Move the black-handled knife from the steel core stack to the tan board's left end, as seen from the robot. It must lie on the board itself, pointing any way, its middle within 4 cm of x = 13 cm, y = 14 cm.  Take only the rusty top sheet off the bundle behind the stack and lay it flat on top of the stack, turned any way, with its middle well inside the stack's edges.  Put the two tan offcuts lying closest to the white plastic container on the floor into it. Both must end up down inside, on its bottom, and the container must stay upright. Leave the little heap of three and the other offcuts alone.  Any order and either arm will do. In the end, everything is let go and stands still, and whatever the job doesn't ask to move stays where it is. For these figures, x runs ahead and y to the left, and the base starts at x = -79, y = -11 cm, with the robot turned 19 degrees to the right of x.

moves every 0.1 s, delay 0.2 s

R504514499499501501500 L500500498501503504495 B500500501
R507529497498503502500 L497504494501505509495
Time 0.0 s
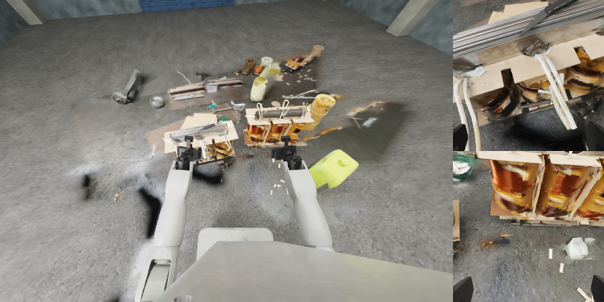C560 R583684360507560579599488501089e576654208 L446684361496562579599513495090e450653209 E500560

R508540495496504503493 L496504493501506510493
R509541495496505503493 L492505492500504509500
R505538496497504503500 L492505493500504508500
R502524498498502502500 L494504495500503505500
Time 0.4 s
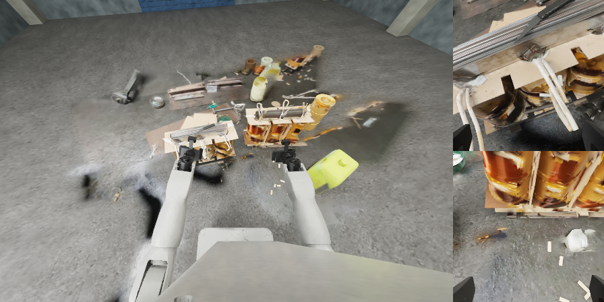C560 R587694359509563577599489497085e576654209 L448683361496559581597522489082e446653208 E500560

R503525497498503502496 L496504495500503505495
R507530497498504503495 L496504494500503506495
R508538497497504503500 L497505493500504507500
R503528496497502503500 L495505493500503505500
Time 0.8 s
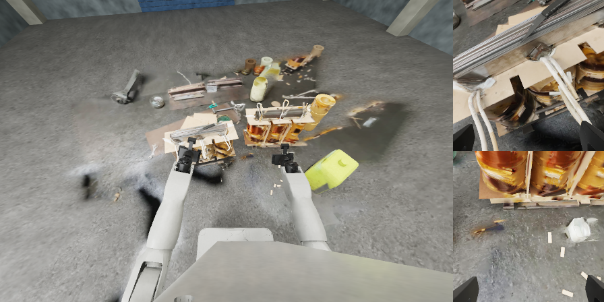C560 R590705359511565575599491493080e574654211 L446683360494557582594530486078e441652207 E500560

R503526497498503503500 L493504494500502506495
R505529498498504503500 L495504494500503507495
R506537498497504503500 L497504494500504507500
R502528497498502502500 L495504494500503505500
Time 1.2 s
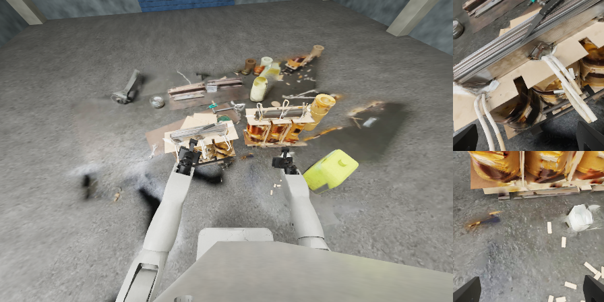C560 R593716358512568572599493489077e573654213 L447683359494556583591537482073e437652206 E500560

R503526497498503502491 L494504494500503505495
R505530497498504503491 L495504494500504507495
R507537498497504503495 L496504494500504508500
R503526497498502502500 L495504495500502505500e495498495
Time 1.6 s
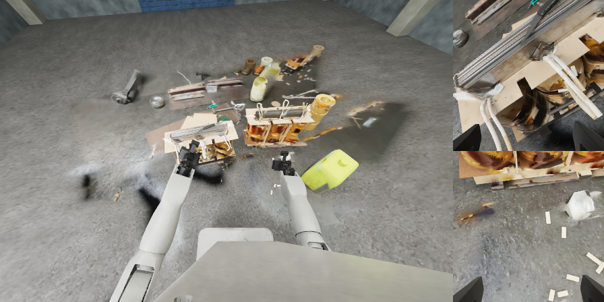C560 R596728357514571569599495485071e572653218 L447683358494554584587544478068e434651205 E500560

R502526497498503502495 L495504495500502505500
R504530498498504503495 L498504494500504506500
R506538497496504503500 L497504494500504507500
R503525498498502502500 L495504494500503505500
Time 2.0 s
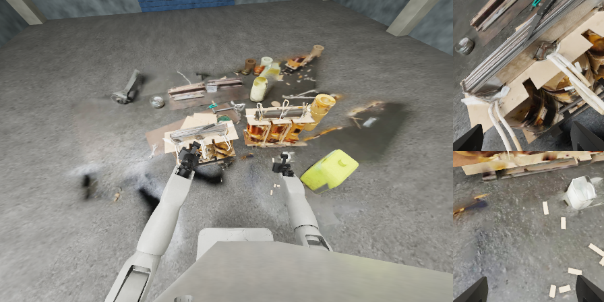C560 R599739356515573567598496481065e572653223 L446683358493552585583551475066e430650204 E500560

R502525499499502502500 L494504495500503505491
R504530499500503502500 L495504494500504507491
R505538497499504502500 L495504494501504508495
R503525498 L495504494500502505500
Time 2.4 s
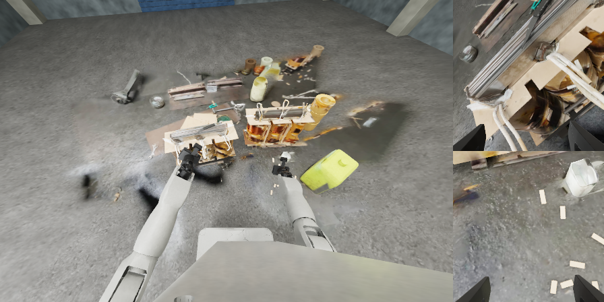C560 R601751355517575564597498477063e572651231 L447683357494551586577557472059e427649204 E500560

R503524500502502500495 L495505494500502505496
R505529501505502500495 L496504494500504506500
R506538498503502500500 L496504494500504508500
R504526500e506491541 L493503495500502506500
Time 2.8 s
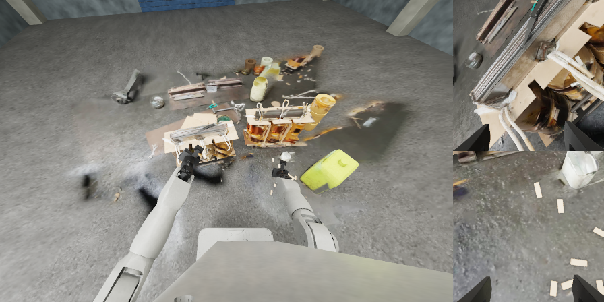C560 R604762354519574565597498474060e573648242 L447683356495549587572562469054e423648203 E500560

R503527501502501500500 L495505496501503505495
R501520501503501500500 L496507496500502503495
R501524499 L496510495499502505500
R499522499502501500500 L495510496499501504500
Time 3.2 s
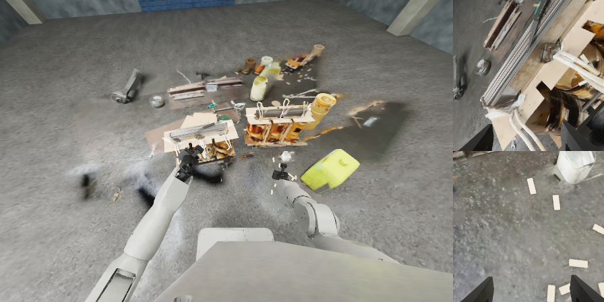C560 R607769354521572566596498472058e576642257 L446679355495547588566568468049e418646203 E500560

R500530493501501500500e501521508 L496509496500503505500
R499527494502501500500e500520508 L496509496500502504500
R498523495 L495508497500501503500
R500521499502501500500 L495509498
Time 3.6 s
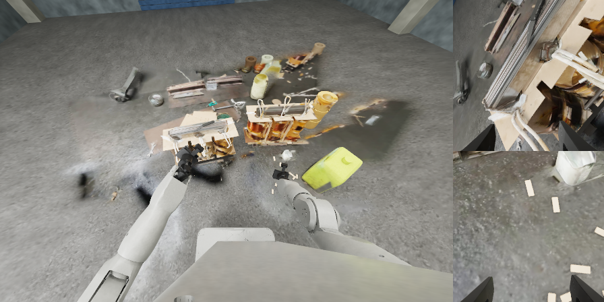C559 R608769358522570568596498472058e577640264 L447673357494546589562571467047e416645205 E500560

R500519501 L496508498e500521497
R502527496502501500500 L497508498e500526498
R501525497502501500500 L495508498
R502531493 L498510497
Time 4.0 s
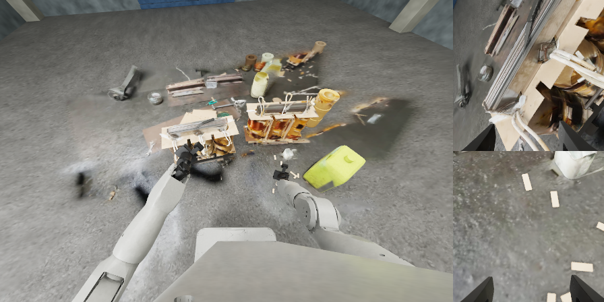C559 R609765357523568570596498471058e577636263 L447664355495546589560572465047e413640204 E500560

R501527495502501500500 L497510497
R499521496 L496509498
R501527489501501500500 L496509498e502522499
R500523491502501500500 L496507499e504521499
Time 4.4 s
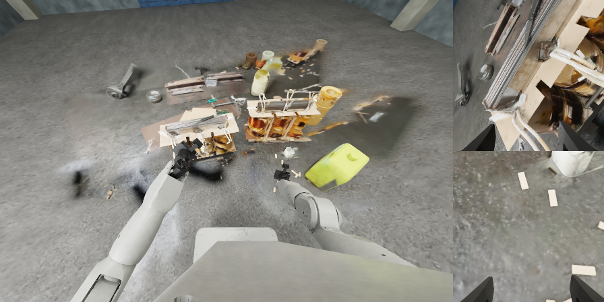C560 R609765354525566571595498468058e575638261 L445658353496546589560572465047e409641204 E500560

R503529487502502500500 L496505499
R502526489502501500500e500522498 L498509498
R503531486502502500500e501525498 L498508498
R501525491 L496507500
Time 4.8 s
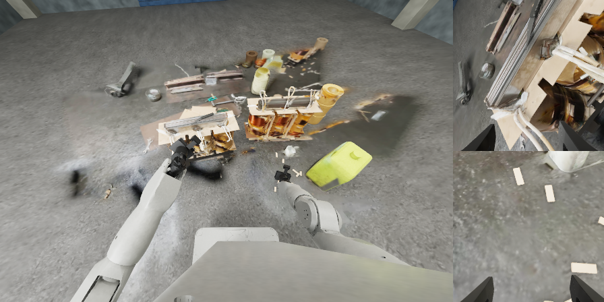C560 R611767357526563573595498468058e576640263 L444654357495546588560572466047e411643207 E500560

R499518495 L496506500e506519499
R502517486504501499494 L496506500e510518498
R507520475507503498494 L497505499
R509527463506504498500 L500507498
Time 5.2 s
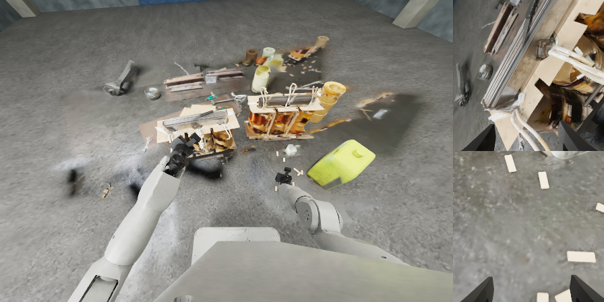C559 R612765356528561574594498466057e576638264 L443645358495546588559573465047e409640210 E500560

R506528459502503499500 L498509498
R502517465e495532443 L496507499e509512497
R499506481e494524451 L496505499e513510496
R498501477502500500500e494522446 L498504498
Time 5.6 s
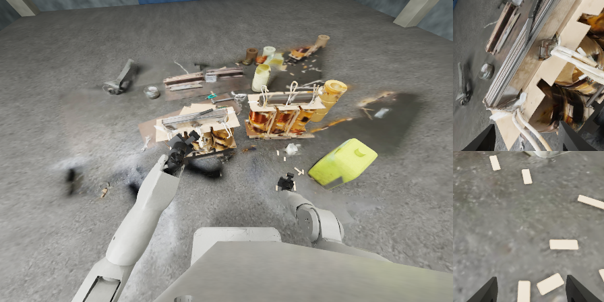C559 R620767348532555577593498463052e581642257 L447643358494547588560572466047e416641210 E500560

R499501478 L499505498
R500504467502501500500 L497506498
R499508469 L497506498e512508495
R500506466499501501500 L496506498e515509495
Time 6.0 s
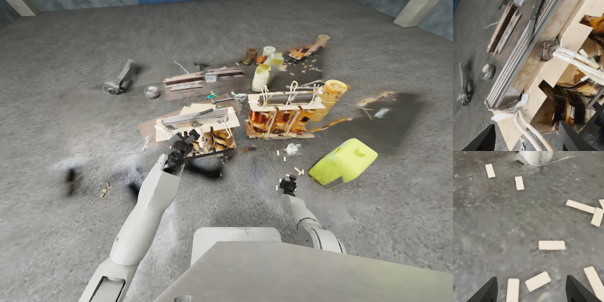C559 R622763344533551579593498463052e580648241 L447641359494546589560573467047e420643210 E500560

R499506475497501502500 L498507498
R501500473497501502500 L499508497
R503502463495501503500 L497507497
R501501469497500502500 L497507497e512507495
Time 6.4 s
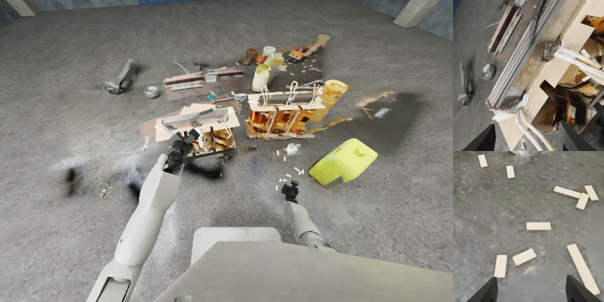C559 R624764334534553578592498461052e580651227 L447641359494545589560573467047e424644209 E500560

R502507461493500503495 L497507498e516509495
R503505459490500504495 L498507498
R506497459491499505500 L499508497
R504501467494500504500 L497507497
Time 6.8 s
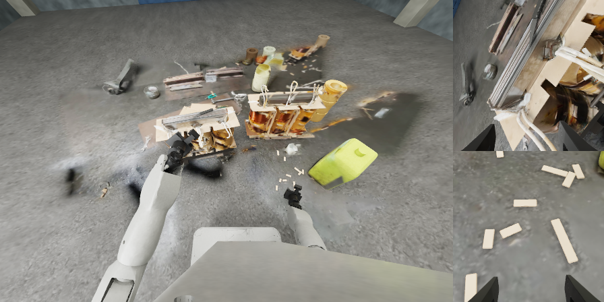C559 R625763324532560573592498461048e580651214 L447641359494545589560573467047e426645208 E500560

R505502465493500503500 L497507497e511506496
R504503460490499504500 L497507498e514507496
R506497460491499505500 L497507498
R505501468493500503500 L499507497
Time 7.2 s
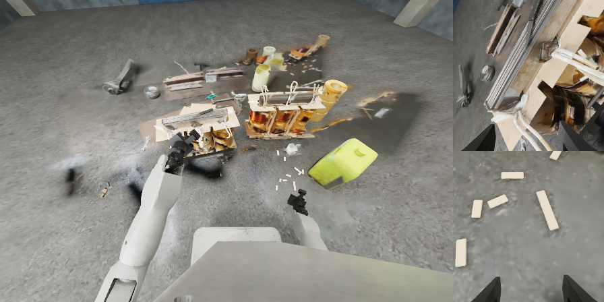C559 R627761312529569567592499462047e581651201 L447641359494546589559573466047e429646208 E500560

R507502465493500503500 L497507497
R505501462491500504500 L497507497e512506496
R506496461491499505500 L496507498e514507496
R504501468493499503500 L497507498
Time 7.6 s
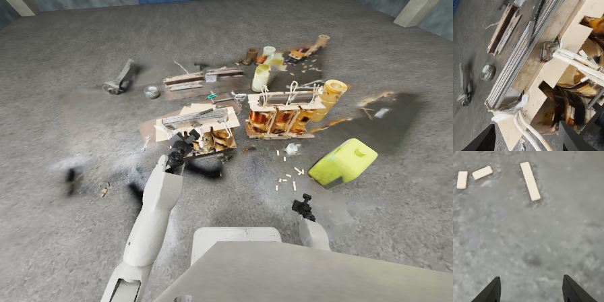C559 R630760300525577559592499462047e584649191 L448641359494546589560573466047e432647208 E500560

R507501466493500503500 L499507497
R506500462491500504500 L497507497
R506496460490499505500 L497507497e510505497
R505500468493500503500 L497507497e512506497
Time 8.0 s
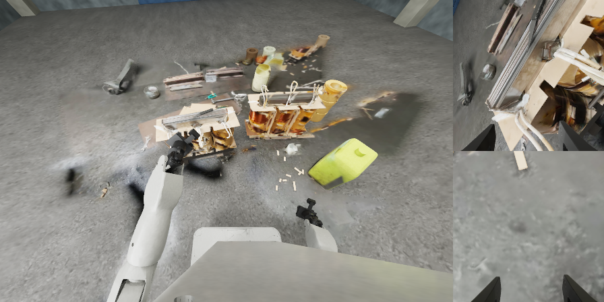C559 R633758289521584551593499463047e586646183 L447641359494545589560573467047e436648208 E500560

R508500467493500503494e502496482 L498508497
R505500463491500504494 L498507498
R504498459490500505500 L496507498
R502501468493500503500 L496507498
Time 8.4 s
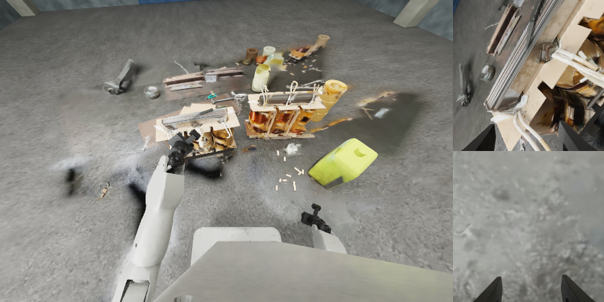C559 R636756278517590541593500464043e589644176 L448641359494545589560573467047e439649207 E500560

R504501466493499504500 L496506498e510505497
R506499463491499504500 L496506498e511505497
R509496459490500505500 L497506498
R509498468493500503500 L499507497
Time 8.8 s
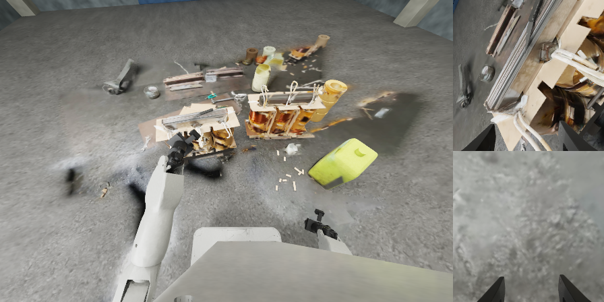C559 R637755266511594531593501465041e591641170 L447641359494545589560573467047e439649207 E500560

R506499468493500503500 L498507497
R504499468492500503500 L497507497
R503498469493500504500 L497507497e508504497
R504500470494500503500e516490485 L497507498e509504497
